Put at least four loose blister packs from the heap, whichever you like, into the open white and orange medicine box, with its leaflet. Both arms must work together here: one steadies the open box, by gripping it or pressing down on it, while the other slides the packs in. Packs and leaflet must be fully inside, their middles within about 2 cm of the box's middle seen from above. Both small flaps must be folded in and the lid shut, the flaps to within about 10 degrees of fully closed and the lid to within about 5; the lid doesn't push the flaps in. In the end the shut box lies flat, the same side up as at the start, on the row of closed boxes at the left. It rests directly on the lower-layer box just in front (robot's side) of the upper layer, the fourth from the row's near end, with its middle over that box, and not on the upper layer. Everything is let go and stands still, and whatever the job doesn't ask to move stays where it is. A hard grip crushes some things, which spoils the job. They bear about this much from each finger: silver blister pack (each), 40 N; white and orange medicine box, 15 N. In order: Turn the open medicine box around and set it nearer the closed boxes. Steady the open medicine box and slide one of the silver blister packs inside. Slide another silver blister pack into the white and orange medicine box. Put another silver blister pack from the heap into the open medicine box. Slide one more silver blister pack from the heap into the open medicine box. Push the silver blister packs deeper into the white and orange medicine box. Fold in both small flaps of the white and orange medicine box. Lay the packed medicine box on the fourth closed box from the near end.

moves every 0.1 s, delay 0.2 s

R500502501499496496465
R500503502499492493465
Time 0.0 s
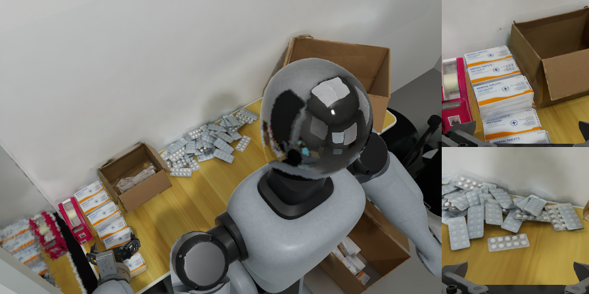C553 R555761456436559549562502578102e639721336 L418759360473558576595502532101e502714238

R501503506500488490475
R502505506499487488492e538478553
R503505507499486487500e539471560
R503507505498485486500
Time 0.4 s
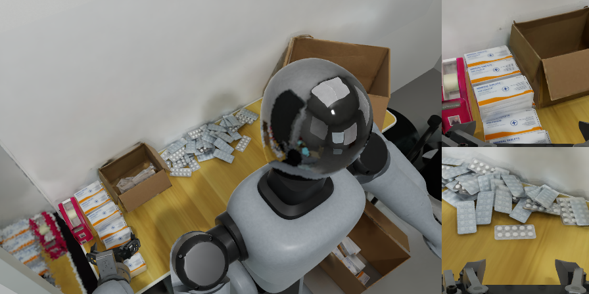C553 R554763457437566540551497586068e646718347 L418759360473558576595502532101e502714238

R503507506498486486500
R502505507499486486500
R501505507498485487500e518453566
R503506506498485486500
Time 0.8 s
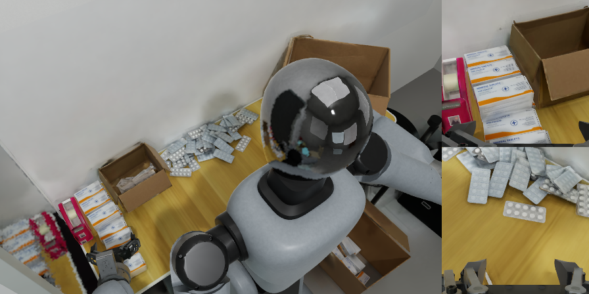C553 R555766458444579526531492595068e658707371 L418759360473558576595502532101e502714238

R504507507499485486500
R503506506499485486500
R503506506498486486500e490460556
R502506506498486486500
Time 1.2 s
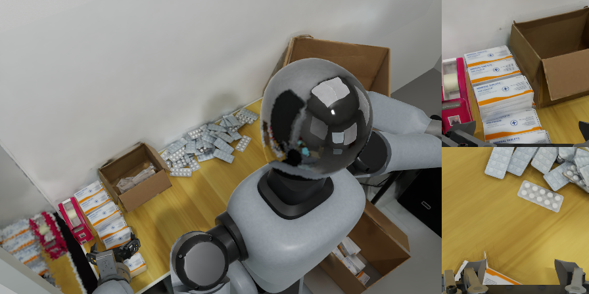C553 R555768460456589512508490599068e661689397 L418759360473558576595502532101e502714238

R503507506498486487500
R502506506498486487500
R501503505499492492500
R500503505500492493500
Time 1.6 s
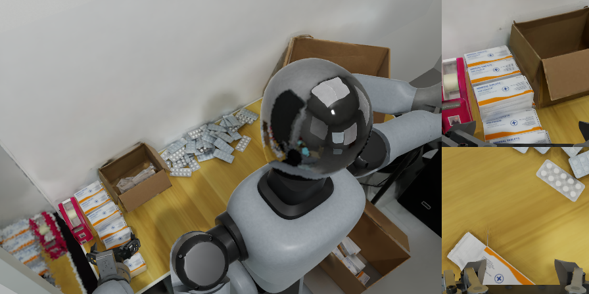C553 R556771461473596502486494599068e655676418 L418759360473558576595502532101e502714238

R502505504499489490500
R499503504499491492500
R500503504499493493500
R502504503498492492500
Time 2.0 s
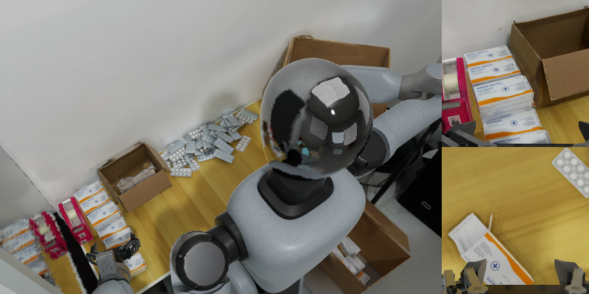C553 R557772463484599498472498596068e648672429 L418759360473558576595502532101e502714238

R500502502499495495500
R500501502
hold
hold
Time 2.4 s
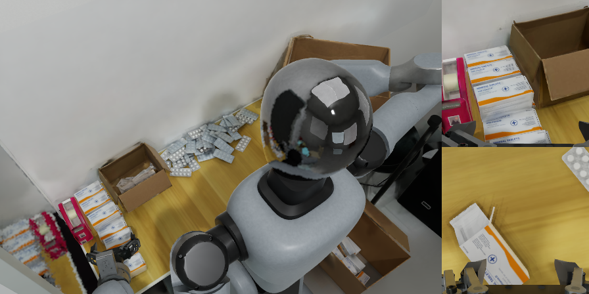C553 R557773464492600496464501593068e643669435 L418759360473558576595502532101e502714238

R502505497500495500500
R503509494501490499500
R504513490501487498500
R502515487500484498500
R503516486500483498500
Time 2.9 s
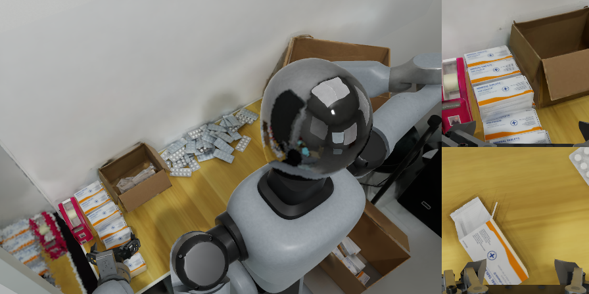C553 R558775463494600497455500590068e642669436 L418759360473558576595502532101e502714238

R504516486501483498500
R503516486501483498500
R502515486500484498500
R501509491500491499500
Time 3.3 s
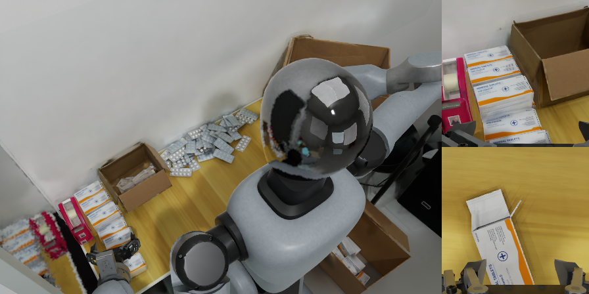C553 R559782459497600498435500576068e641669437 L418759360473558576595502532101e502714238

R501508492500492499500
R501508493501490499500
R502508492500491499500
R501507493500493500500
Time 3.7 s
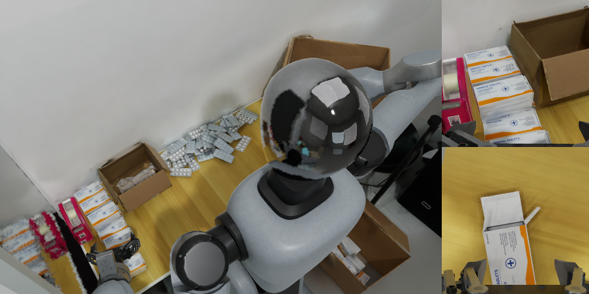C553 R560786456499600499424500565068e639669439 L418759360473558576595502532101e502714238

R500504496500496500500
R501504495500496499500
R501505495500495499500
R501506493500494499500
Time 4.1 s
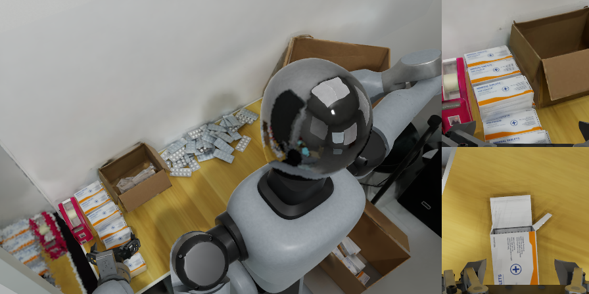C553 R561788454500600499419500558068e639669439 L418759360473558576595502532101e502714238

R500505495500494500500
R500503495499497500500
R500501497
hold
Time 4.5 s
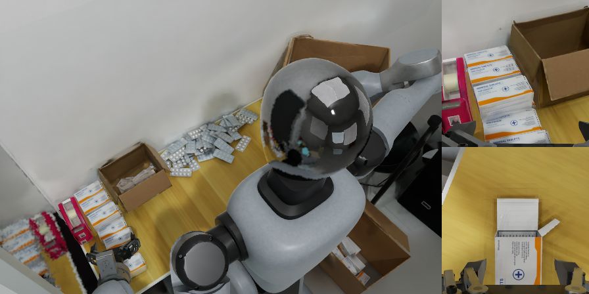C553 R561790452501600500415501552068e638669440 L418759360473558576595502532101e502714238

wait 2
R500507498
R500512498
R502513499
R501508500
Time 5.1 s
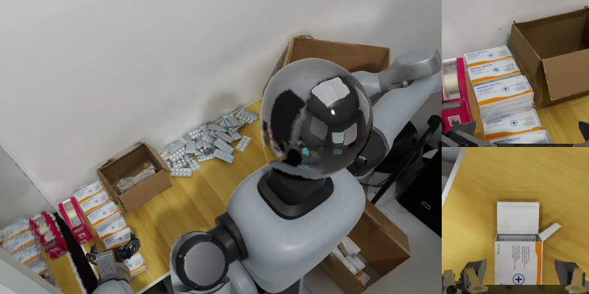C553 R561791452501600499414501552068e637669441 L418759360473558576595502532101e502714238

R501507500
R500507501
R501507500
R501507501
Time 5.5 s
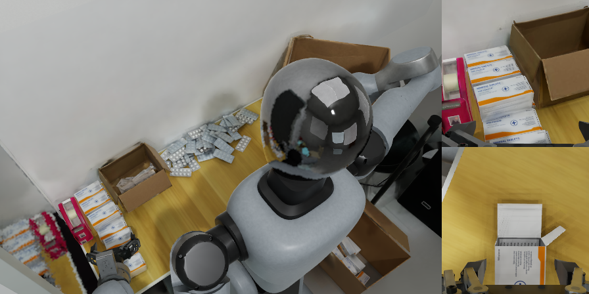C553 R561795451501600499414501552068e635670443 L418759360473558576595502532101e502714238

R501507500
R501507501
R501504500
R501502501
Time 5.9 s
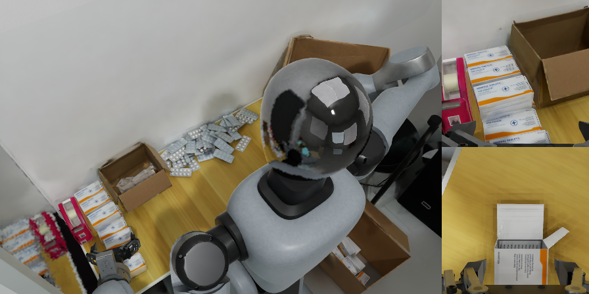C553 R561798451501600499414501552068e634670444 L418759360473558576595502532101e502714238

hold
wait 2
R500500500500500500495
R500500500500500500495
R500500500500500500492
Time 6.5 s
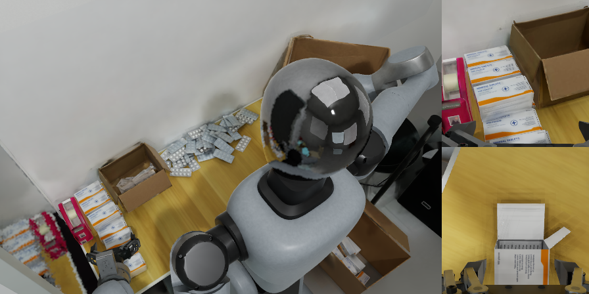C553 R561798451501600499415501552067e633670444 L418759360473558576595502532101e502714238

R500500500500500500492
R500500500500500500492
R500500500500500500492
R500500500500500500492
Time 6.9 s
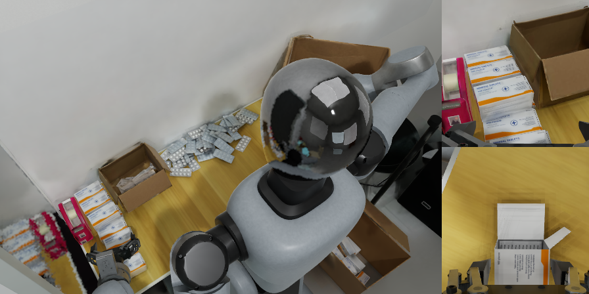C553 R561798451501600499415501552058e633670444 L418759360473558576595502532101e502714238

R500500500500500500492
R500500500500500500492
R500500500500500500495
R500500500500500500495
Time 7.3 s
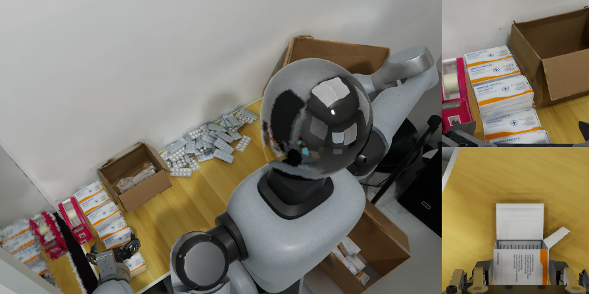C553 R561798451501600499415501552052e633670444 L418759360473558576595502532101e502714238

R498493499500497500506 L512505508503503500500
R495485498500494500500 L524510515506507500500
R494486499501495501500 L521512511504505499500e499491495
R489489497501494501500 L520512510504505499500e497492495
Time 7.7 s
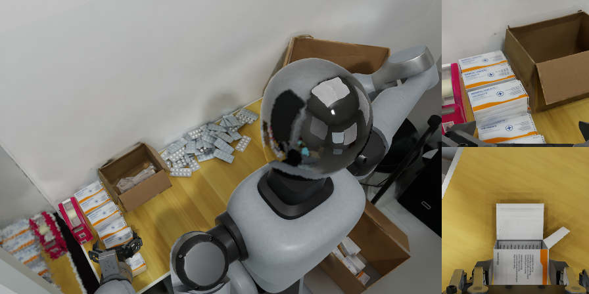C553 R561797451502600499413502549052e633670444 L421759363475555579596502529101e502714238

R485490493500492500500 L527513515506508499500
R480488492500490501500 L530516516506508499500
R486491496500493501500 L519511510504505499500
R481495493500492500500 L519510511504505499500
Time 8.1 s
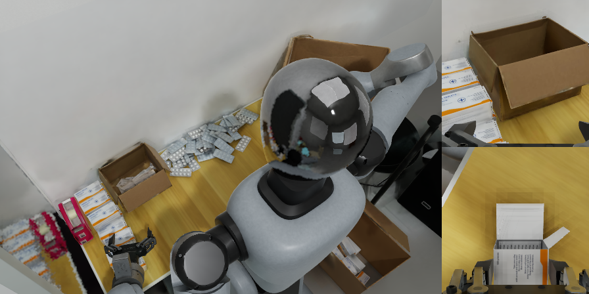C553 R557793449502600499409502541052e631668446 L431764369483549586598500519101e502712237

R472497489501489500500 L524512516506506500500
R467498486500487501500 L530515518507508499500
R478499489500492501500 L520511511504505499500e492503500
R478499490500492500500 L519511510504505500500e491503500
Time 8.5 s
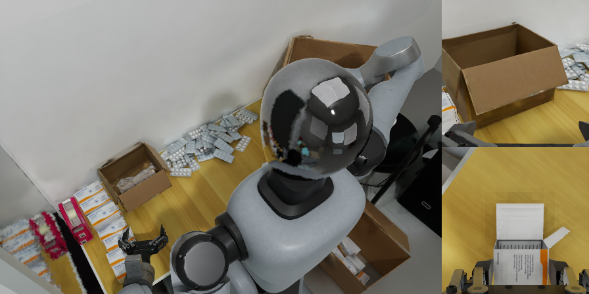C553 R548791445502600500404502528052e623667451 L441768375491542591599499510101e502714238

R472499487500489500500 L525512515506507500500
R467498487500487500500 L529516517506508499500
R479499491500492500500 L519511511504505500500
R478499491500492501500 L519511511504505500500
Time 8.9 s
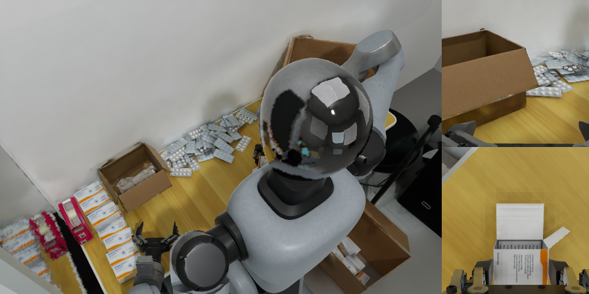C553 R538791440502600500401502515052e612667457 L450772381499534594600499501101e499717239

R473500488500490500500 L525512516506507500500
R467499487500488500500 L529514518506508499500
R477499492500491500500 L519511511504505499500
R477499491500491501500 L517510510502506500500
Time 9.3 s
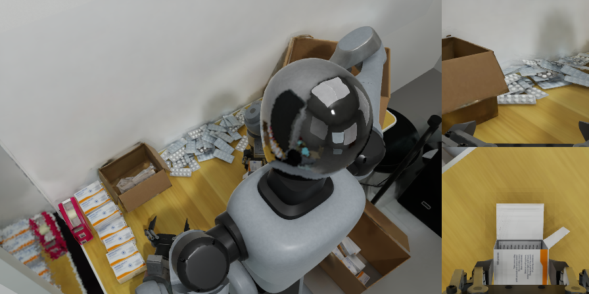C553 R528791435502600500400502501052e599667461 L460777387508526596600499491101e497723243

R471499488500489500500 L521511513501508501500
R465499485500487500500e455496504 L524510515502509501500
R465499486501487501500e455495502 L520508512498509501500
R466498488501487501500 L515506509494510502500
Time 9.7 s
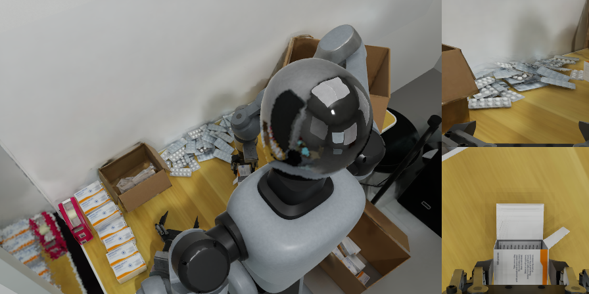C553 R518791430502600500401502486052e586667463 L468780392518523596598500482101e494728246

R466498487500487500500 L513501510493510504500
R465499488500487500500 L515501512491512505500
R467499487500486500500 L519500514490514505500
R480499493501483501500 L518499515490515505500
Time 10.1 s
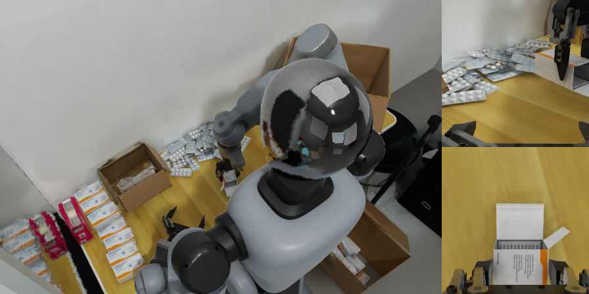C553 R504791424502600500406502467052e569666463 L474784396530533589595501468101e485732250

R491499498501481501500e485488496 L519500514490515505500
R499499500500472500500e489484496 L515500513491513505500
R499499502501461500500 L514500511492511504500
R501499502501458500500 L508499506496506502500
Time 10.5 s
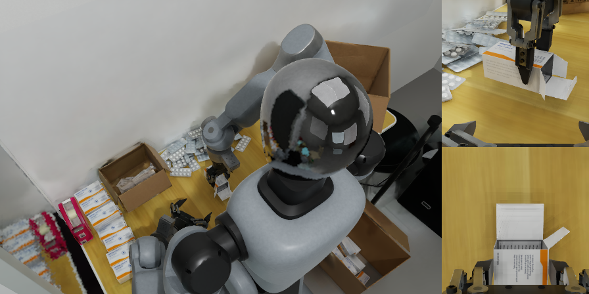C553 R498791421501600500419501442052e559664461 L481785401544549575586500449101e470737257

R502499500500458499500 L503499502
R502499500500458499500 L502501499
R501499501500457500500
R502499500500458500500
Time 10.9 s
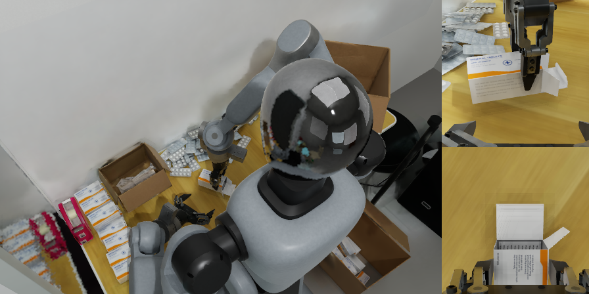C553 R498791422500600501469501405052e556659460 L484785404548554569582500443101e463739263

R502499499500458500500e488480493
R502499498500458500500e479470488
R503498503502457499500
R503499502501462499500
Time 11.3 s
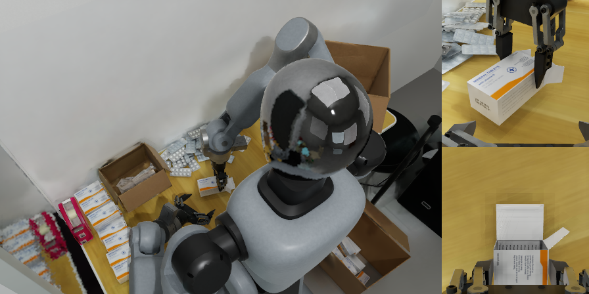C553 R497791422498600500534501406052e554655458 L484785404548554569582500443101e463739263

R502499501500466499500e474470480
R502504502501478499500e479482485
R502508505502490499500
R501511501500497500500
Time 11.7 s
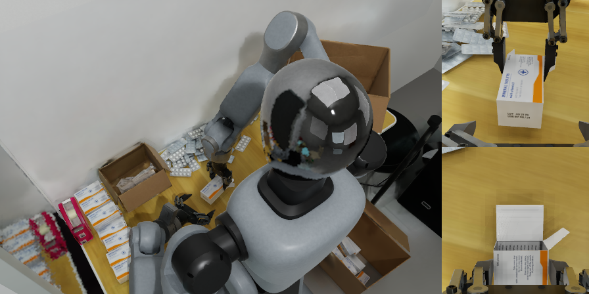C553 R498791423499600500577501437052e545645453 L484785404549554569582500443101e463739263

R500510500
R499508500
R499507500
R499507500e503511505
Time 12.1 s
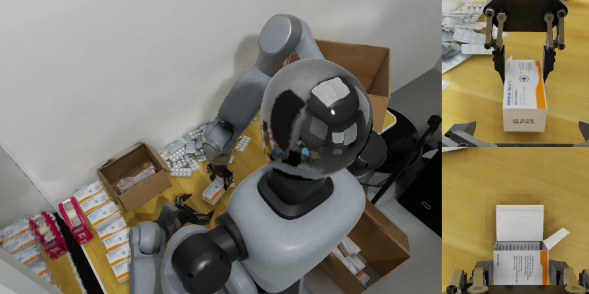C553 R498795423499600500581501441052e542646452 L484785404549554569582500443101e463739263

R499504500e505509505
R498503499
R498504500
R499504501
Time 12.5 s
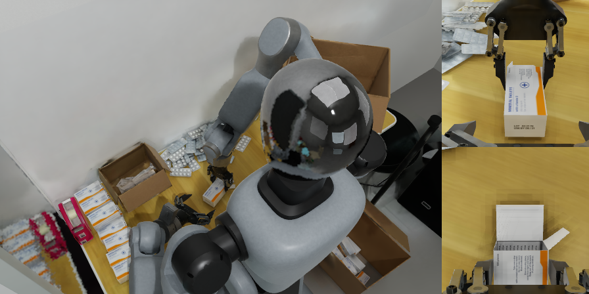C553 R498797423499600500581501441052e542649453 L484785404549554569582500443101e463739263

R499502501
hold
hold
hold
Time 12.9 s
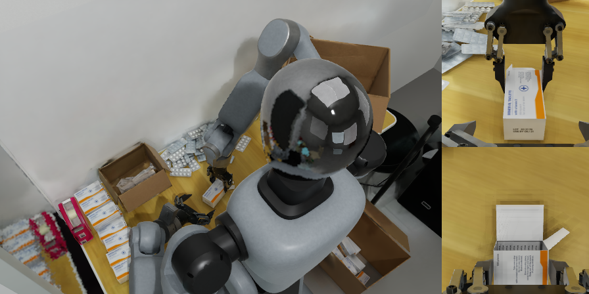C553 R498798423499600500581501441052e542650453 L484785404549554569582500443101e463739263

R499500501500500500514
R499500501500500500512
R500500500500500500508
hold
hold
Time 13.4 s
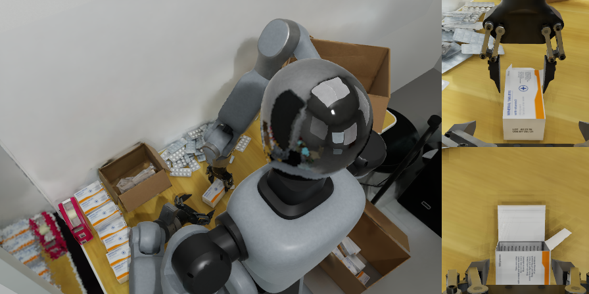C553 R498798424499600501581501441062e542650453 L484785404549554569582500443101e463739264

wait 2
R500492499 L506506509
R500484499 L511512518
R499480501 L514512521
R498481501 L511511518
R499484500 L509509515
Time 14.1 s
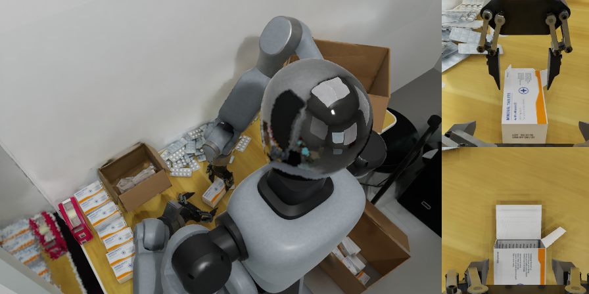C553 R498795423499600500581501441062e543647453 L487788408549554568582500442101e464742267

R499486500 L507507512
R499491500 L504504507
R499493500 L503503506
R500493500 L503504507
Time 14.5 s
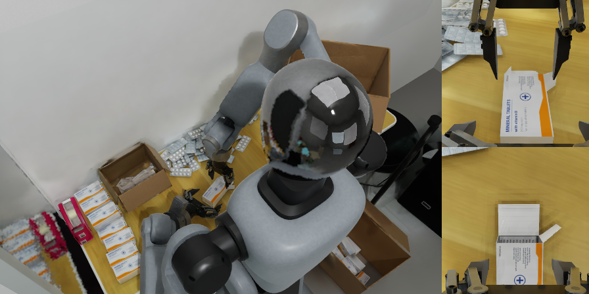C553 R498789424499600500581501441062e545643452 L491792413549554568582500442101e465746272

R499492500 L504503507
R499493500 L504503506
R499494500 L503502506
R499494500 L503502505
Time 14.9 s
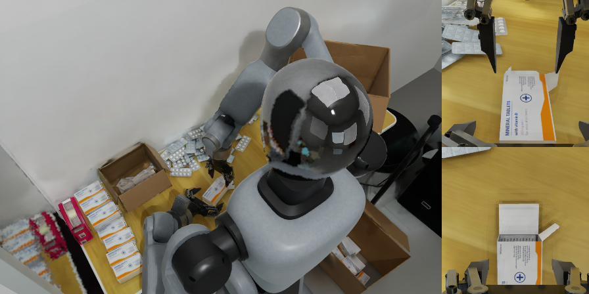C553 R498787424499600500581501441062e546641452 L492793415549554568582500442101e466747274

R499493500 L503502506
R499495500 L503501504
R499497500 L501500503
hold
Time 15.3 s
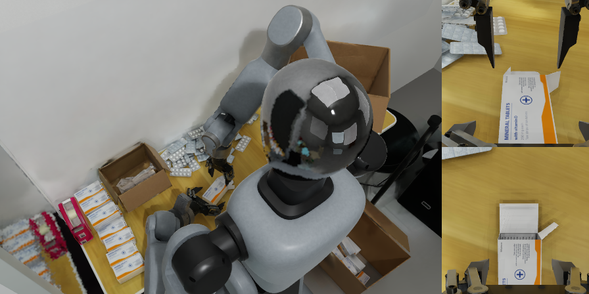C553 R498785424499600500581501441062e547639451 L493795417549554568582499442101e466748276

hold
L500499501
L500498501
L500499501
